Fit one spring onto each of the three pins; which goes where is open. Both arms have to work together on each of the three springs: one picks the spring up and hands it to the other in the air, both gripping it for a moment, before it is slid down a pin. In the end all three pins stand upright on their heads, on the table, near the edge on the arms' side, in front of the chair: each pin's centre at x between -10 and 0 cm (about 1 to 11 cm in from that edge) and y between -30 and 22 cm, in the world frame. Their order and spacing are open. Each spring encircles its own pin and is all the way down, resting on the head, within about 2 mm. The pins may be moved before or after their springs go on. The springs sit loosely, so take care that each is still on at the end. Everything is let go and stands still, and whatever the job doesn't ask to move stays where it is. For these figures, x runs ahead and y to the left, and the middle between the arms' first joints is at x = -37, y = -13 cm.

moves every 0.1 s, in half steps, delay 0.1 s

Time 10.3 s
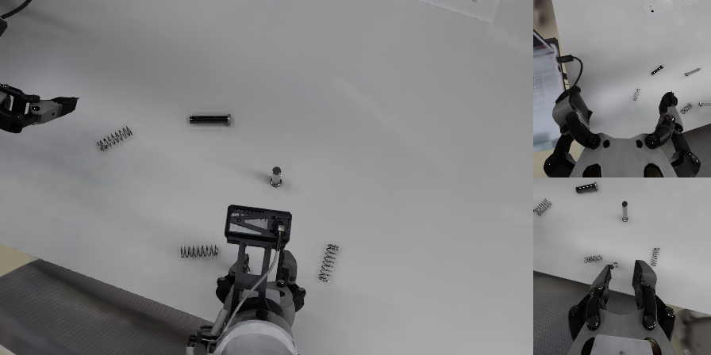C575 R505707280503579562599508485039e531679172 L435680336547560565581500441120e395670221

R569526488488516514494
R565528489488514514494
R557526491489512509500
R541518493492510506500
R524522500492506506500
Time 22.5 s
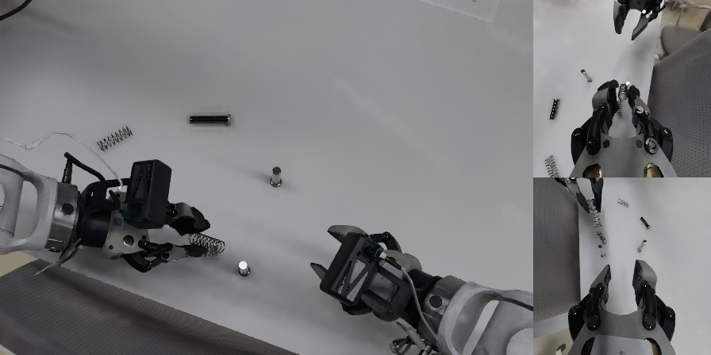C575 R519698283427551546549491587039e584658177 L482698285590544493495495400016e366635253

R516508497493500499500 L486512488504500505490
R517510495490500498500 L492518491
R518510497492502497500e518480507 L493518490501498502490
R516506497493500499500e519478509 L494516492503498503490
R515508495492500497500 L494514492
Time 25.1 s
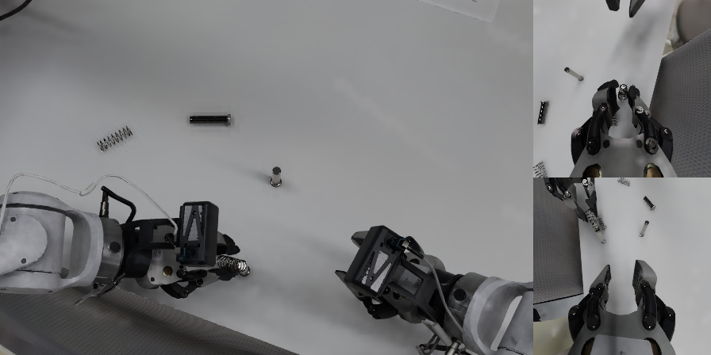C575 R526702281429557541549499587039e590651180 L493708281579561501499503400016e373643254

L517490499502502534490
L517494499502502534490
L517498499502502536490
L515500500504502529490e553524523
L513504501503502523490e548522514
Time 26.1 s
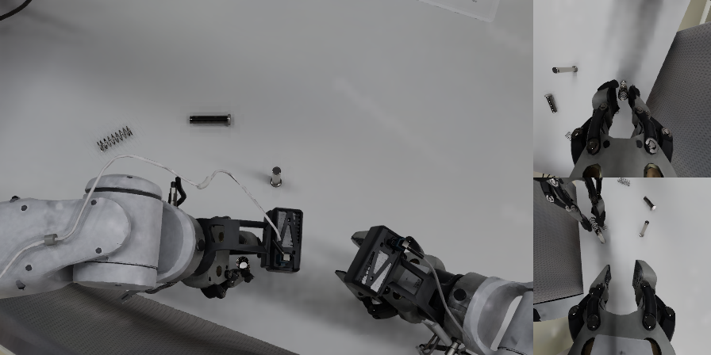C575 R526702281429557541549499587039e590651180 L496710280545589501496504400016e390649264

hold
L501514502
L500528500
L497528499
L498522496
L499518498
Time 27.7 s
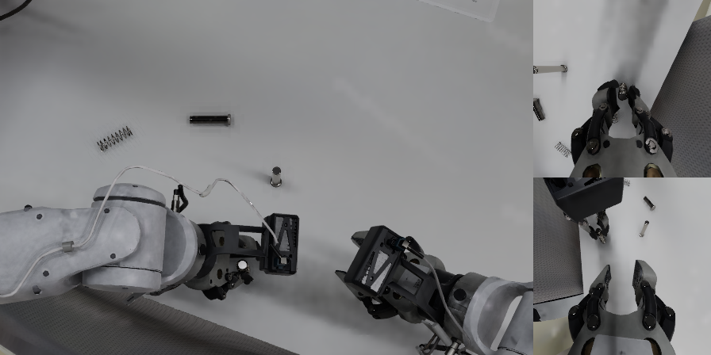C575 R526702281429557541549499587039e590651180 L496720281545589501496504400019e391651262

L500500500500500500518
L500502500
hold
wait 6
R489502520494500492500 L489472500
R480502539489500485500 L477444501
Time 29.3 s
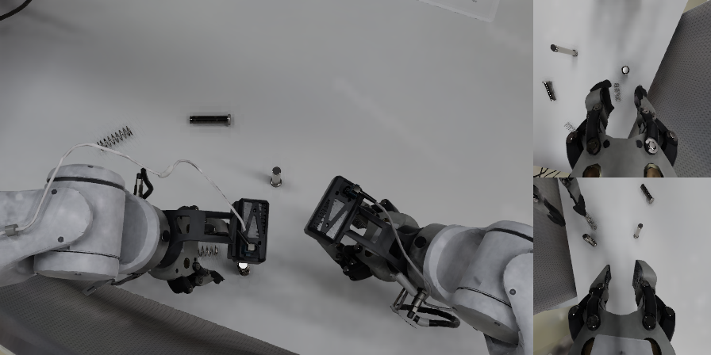C575 R520703292439572535549500587039e584654196 L486709283544590501497503400038e381644262

R475500548491500484500 L435486526500498504500
R472498547491498484500 L435488526e457472481
R472502545491498484500 L434486524501498502500e458470479
R472506547494500485500 L434488524
R476510541494500487500 L442488523499498503500
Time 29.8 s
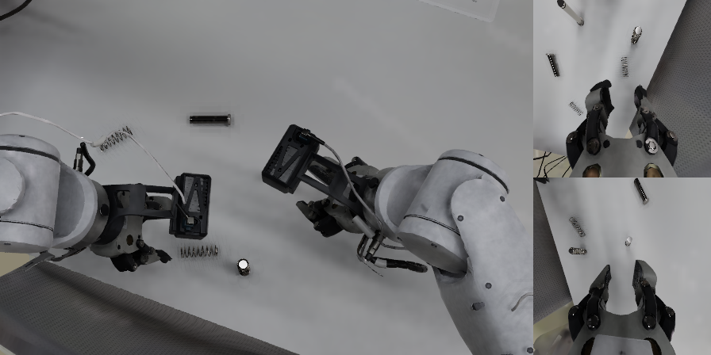C575 R513704305452583527549500587039e575653213 L468705290542591501498502400038e370635258

R483508527493500490500 L461492515
R489512516498500494500 L469492513501498502500
R491516510 L468494512
R492520506 L471494513
R490518502497500499500 L478494510501498502500
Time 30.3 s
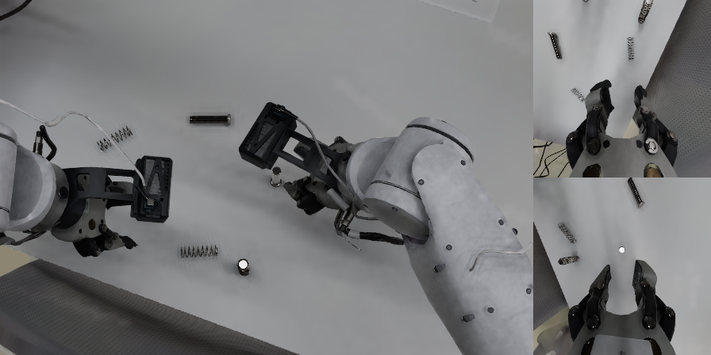C575 R511707310456586526550499587039e569652220 L459704293541591501499502400038e365630256

R492514501 L482496508
R494512502 L483496507
R494512502 L485496505
R494510501 L485496506
R494510501 L485496506
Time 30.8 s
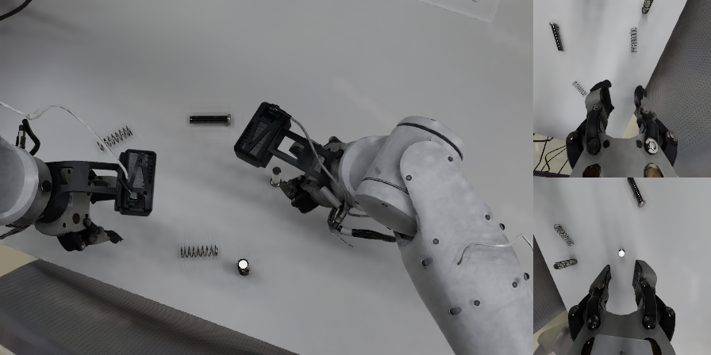C575 R510710311456586525550500587039e567652222 L455703294540591502499502400038e363626255

R496510500 L489496505
R496506500 L493498503
R497504499
R497502497
hold
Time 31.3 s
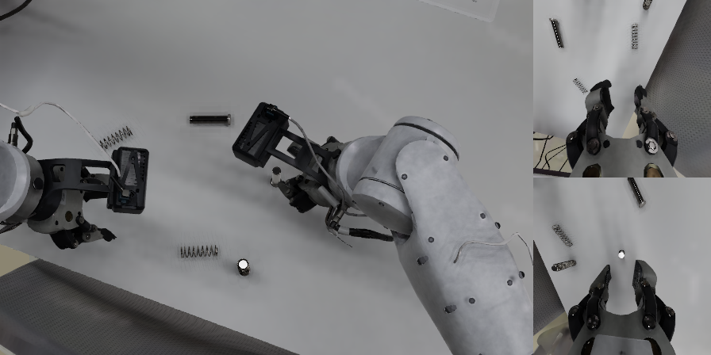C575 R509711311456586525550500587039e566652222 L453703295540591502500502400038e362625255

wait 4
R489512505499498498500
R482522510
R482522510
R491516508
R492514508
R493512505
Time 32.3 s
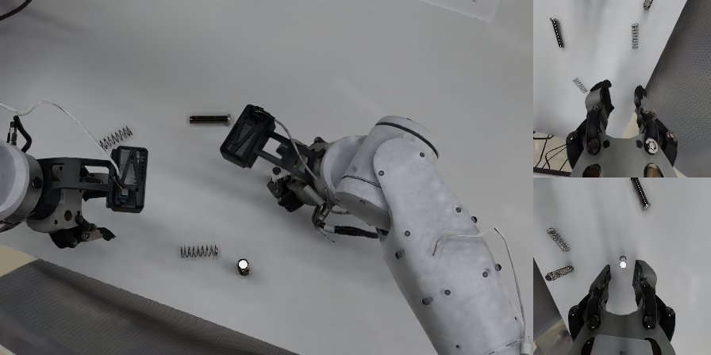C575 R506716312457587524549500587039e562653224 L453703295540591502500502400038e362625255

R495512504
R495512504
R495512504
R496510502500500500488
R498508501500500500488
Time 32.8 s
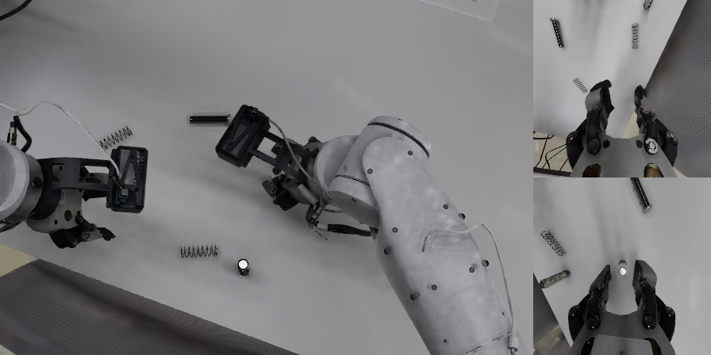C575 R504719313457587524549500587035e560653225 L453703295540591502500502400038e362625255

R500504500500500500465
R500502500500500500471
R500500500500500500485
R500500500500500500488
R500500500500500500489
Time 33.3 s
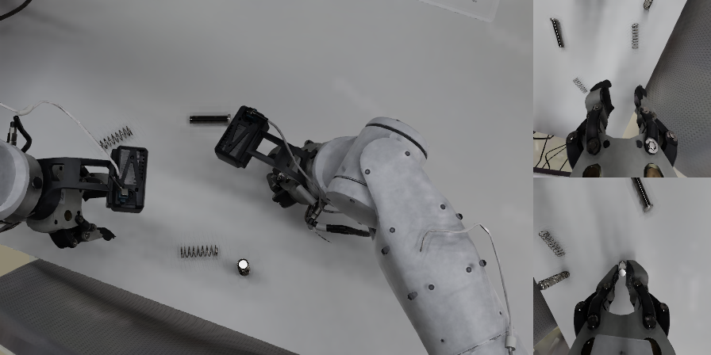C575 R504720313457587524549500587012e561654223 L453703295540591502500502400038e362625255

R500500500500500500489
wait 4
R501472493500504500490
R504446483500508500490
R505454461501516502490
R506480439501524502490
R504496433500522500490
R505498435500524500490
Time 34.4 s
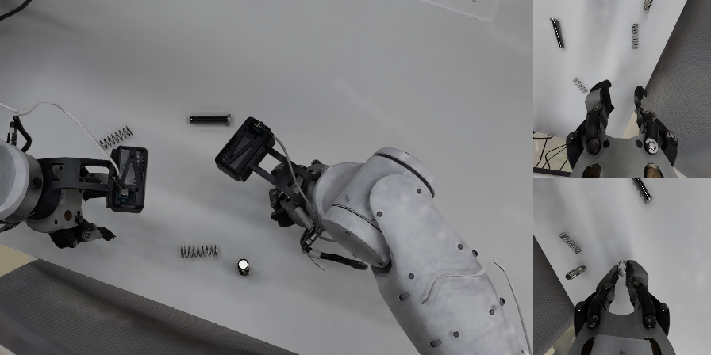C575 R505712302462587531562500578012e568657214 L453703295540591502500502400038e362625255

R506496432501526502490
R506498432501522502490
R506498432500524500490
R506498434500524500490
R503500437498520501490
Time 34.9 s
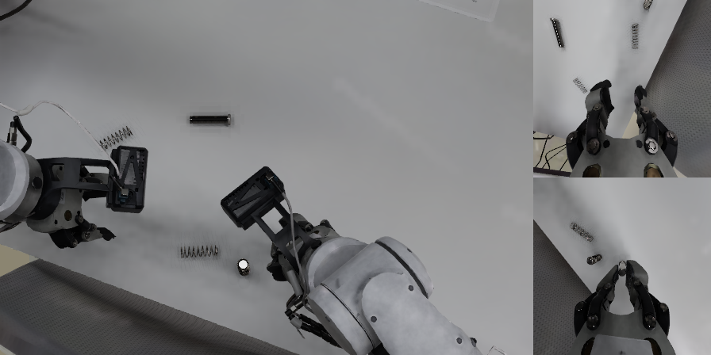C575 R507712288469587539578500563012e573662201 L453703295540591502500502400038e362625255

R504500463498512501490
R502510475500508500490
R505518481502510499490
R503522477500508500490
R502518480498506501490
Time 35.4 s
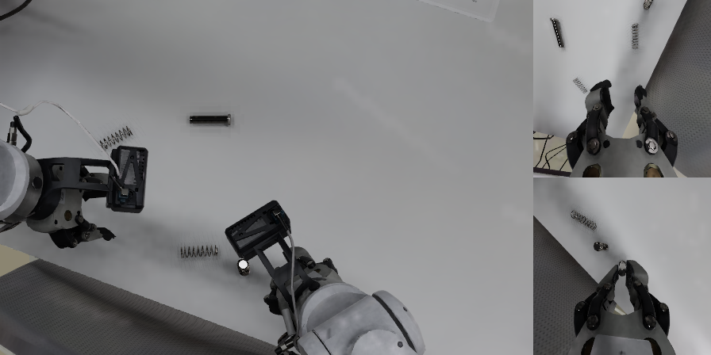C575 R508714279474587542584500554012e575664193 L453703295540591502500502400038e362625255

R503512486500506500490
R502508490
R500510496
R502512499
R503514501
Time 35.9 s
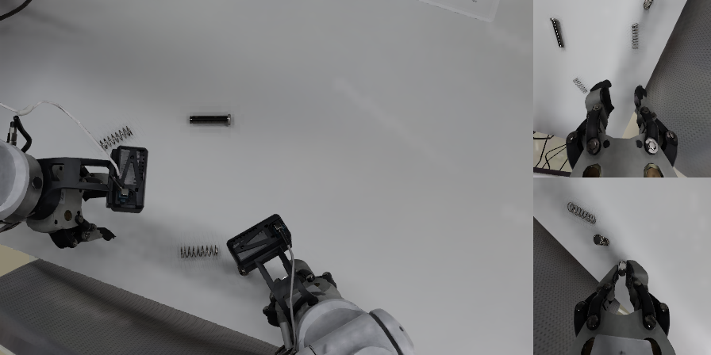C575 R508718277475587543586500551012e575665190 L453703295540591502500502400038e362625255

R500514500
R500510500
hold
R501500502500500500529
R501498502500500500529
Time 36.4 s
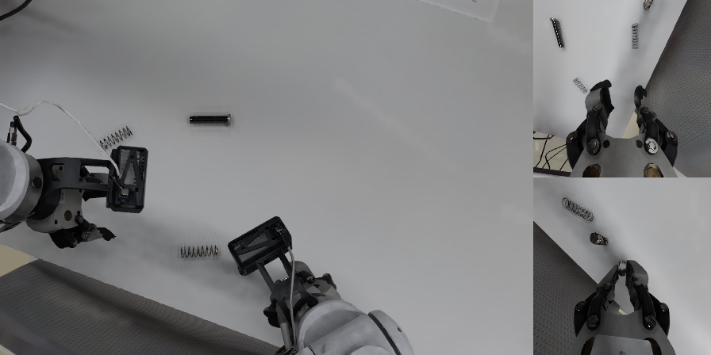C575 R508720276475587543586500551015e574665189 L453703295540591502500502400038e362625255

R501498502500500500521
hold
hold
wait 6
R506472493 L517508495499498503500
R513444486 L532518488
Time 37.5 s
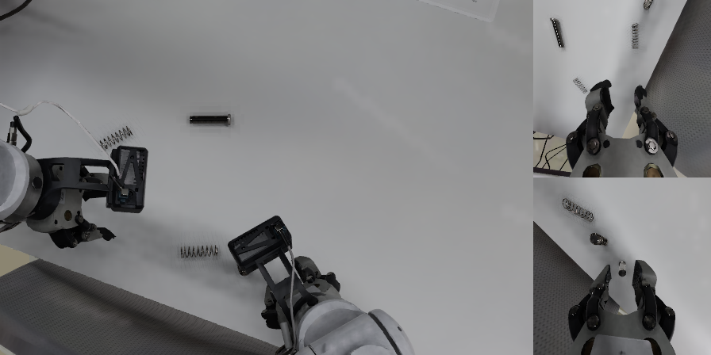C575 R508719276475587542586500551039e575664189 L454703295540592502500502400038e362626255

R515440489503500503500 L535518485499500503500
R532452504509494507500 L533520486497498503500
R549460514516490511500 L541522484497498503500
R555470516515494509500 L537520484
R555474516516492511500 L537520484499498503500
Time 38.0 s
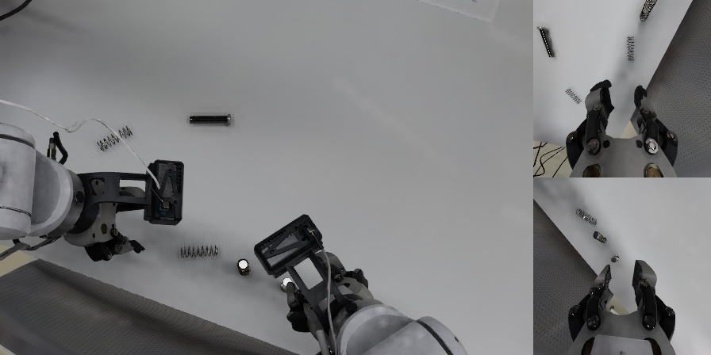C575 R517705277466581548583501556039e584658183 L463709291537593501502500400038e369635258

R559472520517488514500 L538526486
R558482518513492510500 L537522484499500503500
R558482518514492507500 L529524487
R553478516516490511500 L529526492501498502500
R555482517513494510500 L525526492
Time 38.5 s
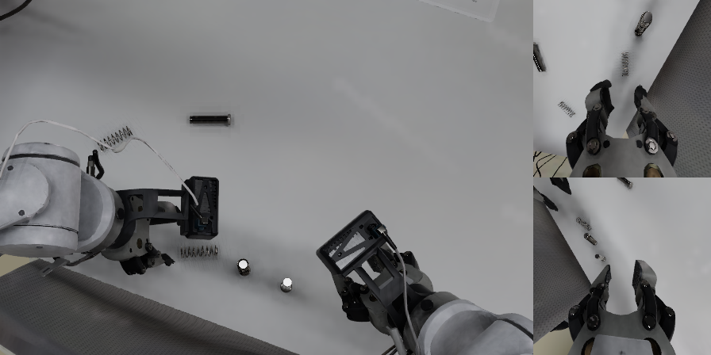C575 R527698281453570554576501565039e591651176 L471714288535594502504500400038e375641259

R534494509506496504500 L514516492
R527494506504496505500 L508516494
R523490508507496506500 L508518499e514518496
R531490511508498503500 L507516497
R523492508506496504500 L506512498
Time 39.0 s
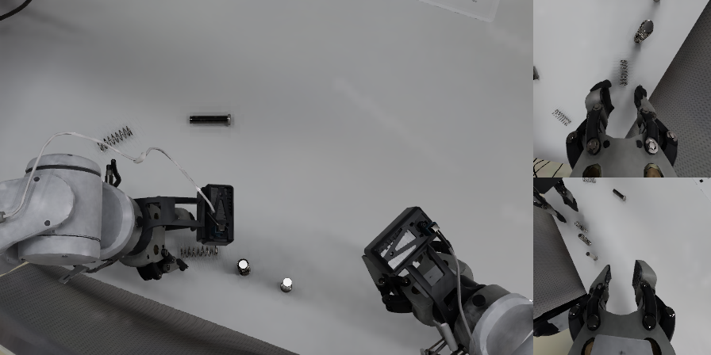C575 R535695284445562556572501569039e593647174 L474719287535594502504500400038e379645259

R520496507 L504510500
R516496506503500503500 L506510498
R513494505505498502500 L506510498
R517496504503498503500 L506510498
R517496504503498503500 L504508498
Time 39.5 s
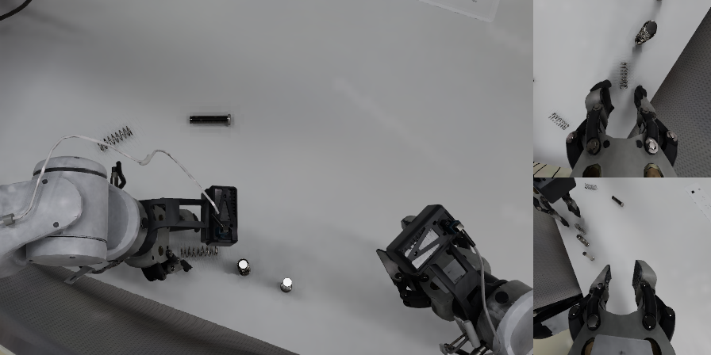C575 R539693286442558557570501571039e594646173 L475721288535594502505500400038e380647259

R510498502 L503506497
R504500500 L501504497
hold
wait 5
L504510498499500503500
L504520498
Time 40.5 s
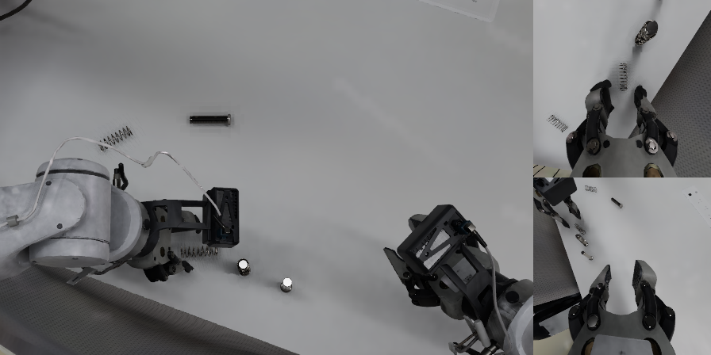C575 R540693286441557558570500571039e594645173 L476722287535594502504500400038e381647259

L504520500500498500500
L503514501
L501512497
L500514500
L500514500
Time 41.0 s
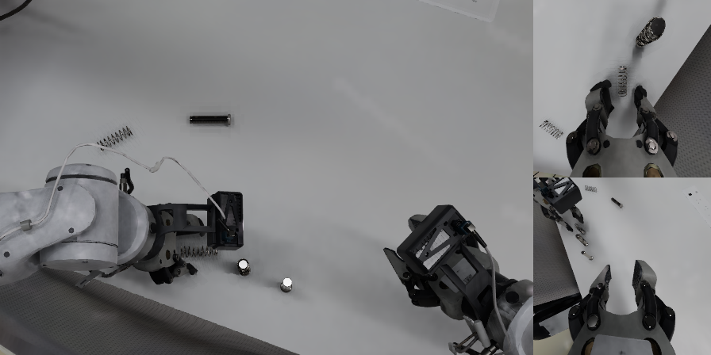C575 R540693286441557558570500571039e594645173 L476726287534594502505500400038e382649258

L500510500
L500508500500498500490
L500506500500498500490
L499504498498500501466
L500502500500500500471
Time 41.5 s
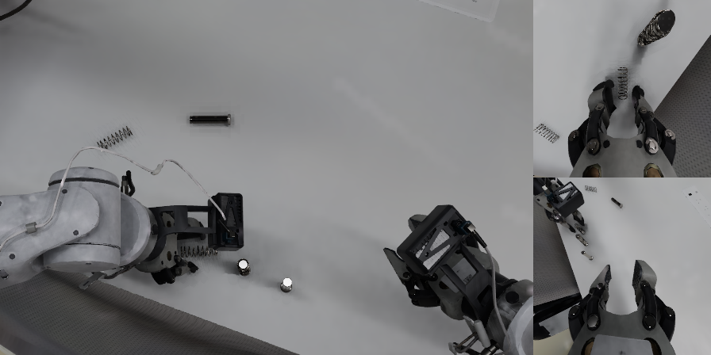C575 R540693286441557558570500571039e594645173 L476729287534594502506500400016e383650258

L501500502500500500485
L500500500500500500486
L500500500500500500486
L500500500501500502486
hold
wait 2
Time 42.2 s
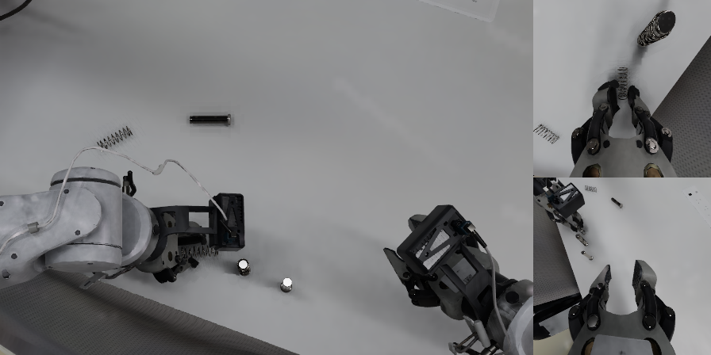C575 R540693286441557558570500571039e594645173 L476729287534594502506500400015e383650258

hold
R487498501501496506500 L503472501501500497490
R474498500501494513500 L507444501500502496490
R466498502501492517500 L528438510505506482490
R466500502502492519500 L545444513509510470490
R468500503501494517500 L547456508508512468490
R468500501501494517500 L547462508508512468490
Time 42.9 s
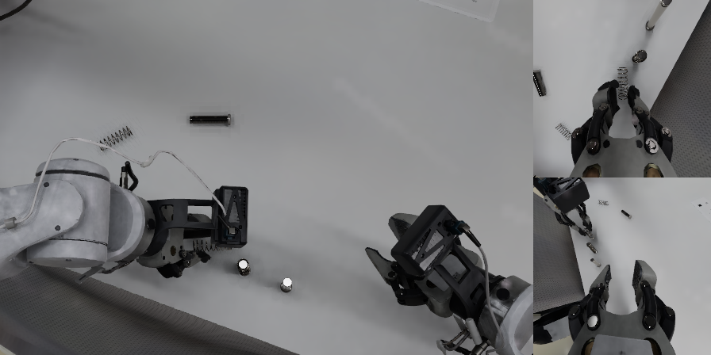C575 R533692286431548554565508576039e592649175 L484716288550587503499504400015e380647258

R465500500502492519500 L549464507508512468490
R467500499501492517500 L547464508508510468490
R468500501501492517500 L545466509506510469490
R466500502502492519500 L545466509507510471490
R470500502503494516500 L543468508508510473490
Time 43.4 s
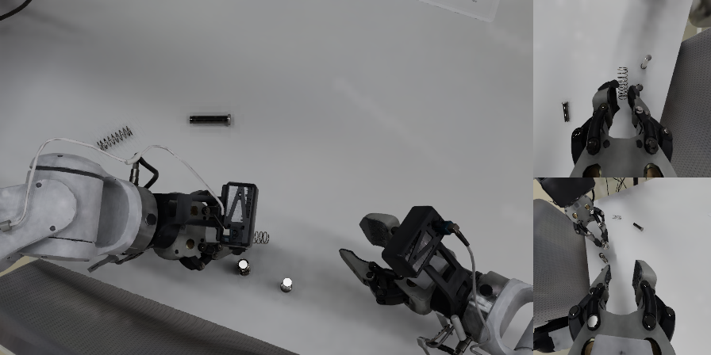C575 R524692286420534550557517580039e589653178 L497706289573568502490513401015e380648257

R474500500501494513500 L537474506505508476490e509516492
R480500500500496511500 L527480508505506481490e511516491
R487500501501498506500e505494511 L515488504502502488490
R489500500500498504500e507490512 L512490503500502491490
R492500501500496504500 L517486504502504488490
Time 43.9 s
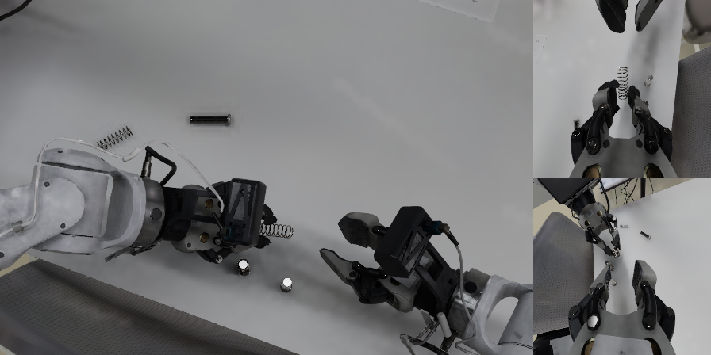C575 R520692286416527547553520582039e587655180 L504702290583556499487518403015e382650256

R492498501 L515488504502504490490
R492498501502498504500 L513488505503502492490
R492498501502498506500 L513488505502502490490
R490500502e505494511 L513488505502502490490
R489502500500498504500e507490512 L513490505501502493490
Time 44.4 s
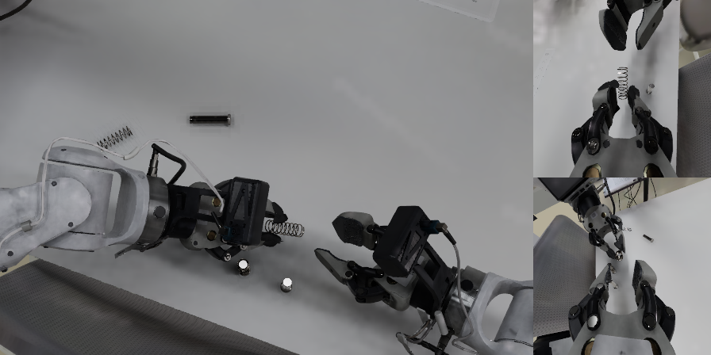C575 R518691286414523546551521583039e587655182 L507699290587549498486521403015e383651256

R496500500 L510492502502502495490
L503494503
hold
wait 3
R487502506
R479506511
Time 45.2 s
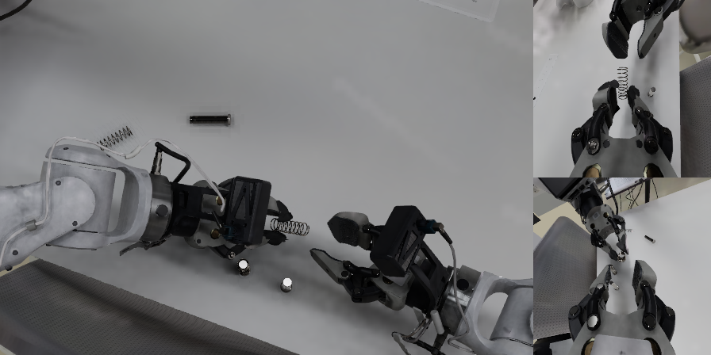C575 R517691286414522545550522584039e587654184 L508698290588548498485522404015e384652256

R478506510
R484506509499502498500
R486506508
R483502505e504494514
R483502507e504492514
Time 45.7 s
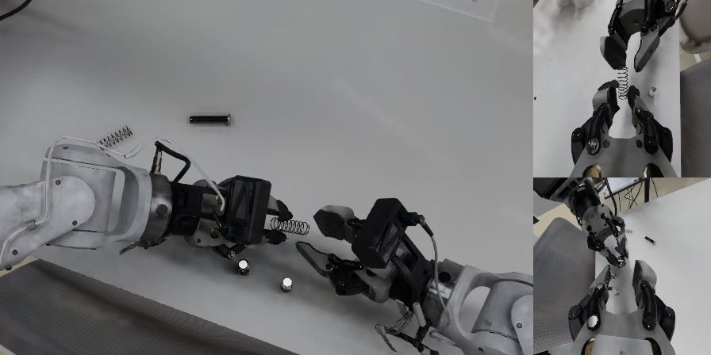C575 R512693288414523546551522583039e586656185 L508698291588547498485523404015e384652256

R487504506
R492502506501500497489
R491502504501500497489
R494500502500500500465
R496500500500500500470
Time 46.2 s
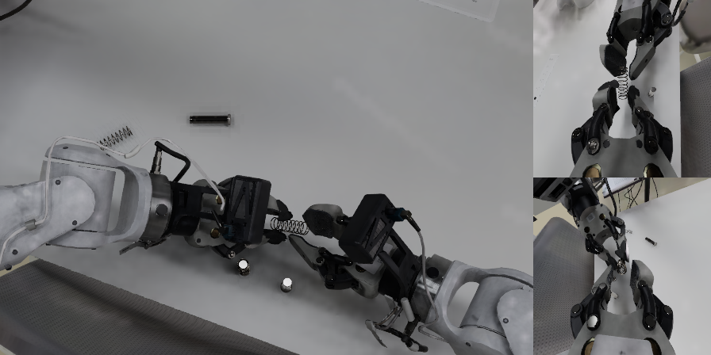C575 R510693290414524546551522583016e586655188 L508698291588547498485523404015e384652256

R498500501500500500485
R498500501500500500485
R498500501500500500485
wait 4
L500500500500500500526
L500500500500500500526
L500500500500500500520
L500500500500500500505
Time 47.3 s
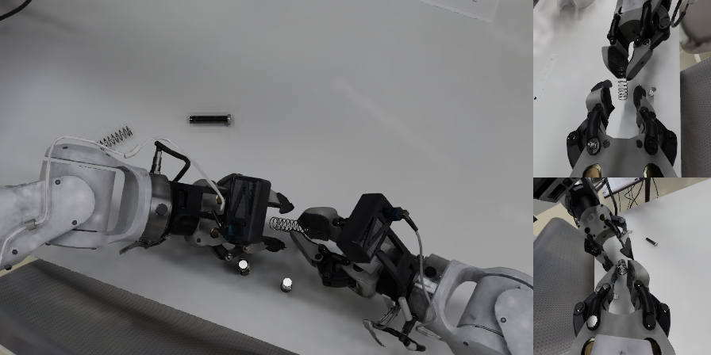C575 R510693290414524546551522583016e586655188 L508698291588547498485523404039e383651256

hold
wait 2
L478488501
L454476500
R515506474500502491490 L443486505496496500500
R528512449502504480490 L443500505489492500500
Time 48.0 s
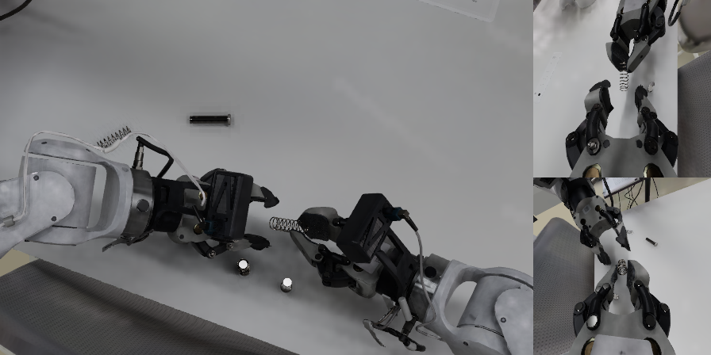C575 R510693289415524546551521583016e586655187 L502695292588547498486522403040e379649255

R523512453502502484490 L461506501492492501500
R521510452500502485490 L476516504492490501500
R530514443502504480490 L478526505487488501500
R526514445501502482490 L476528506490490502500
R522512449500502485490 L477526508490490502500
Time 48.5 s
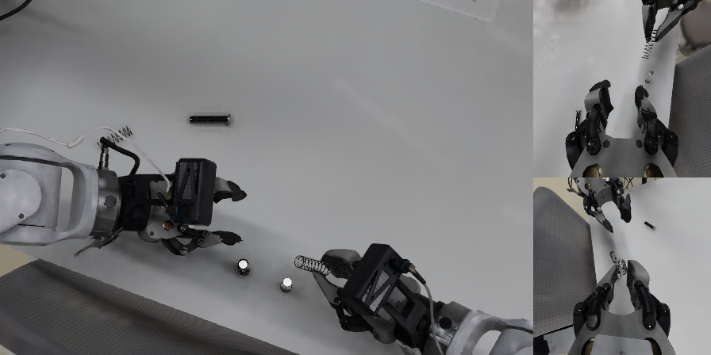C575 R517697277422538550557510582016e593647175 L494698293588548502495513401040e373646252

R521510454502504484490 L481524506490490502500
R519512459501504487490 L481524506492490501500
R514510466500502489490 L485520505494492501500
R508506477499500494490 L490512502496496502500
R501512487 L490512502494496501500
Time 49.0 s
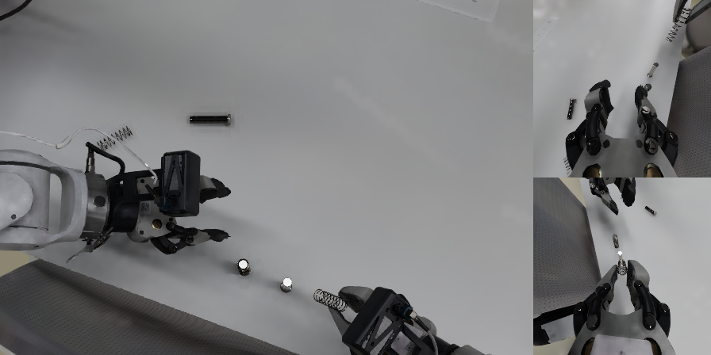C575 R522699267428546552560502580016e597640167 L490703295587549505502506400040e372646251

R499518494501500497490 L488514503494494501500
R499520494 L488516503494494502500
R498516494499500498490 L490512502496496500500
R500516496 L490512502496496502500
R500516496499502498490 L490514502496494502500
